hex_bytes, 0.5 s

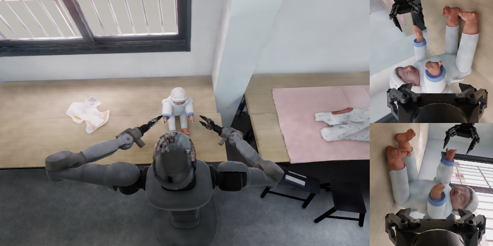R 81 1271 684, -84 -3 55, -3 -99 -10, 101. L -195 1197 648, 61 35 71, -54 84 4, 101. Camera 1406, -2 89 45, 100 2 0

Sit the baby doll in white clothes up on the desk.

done
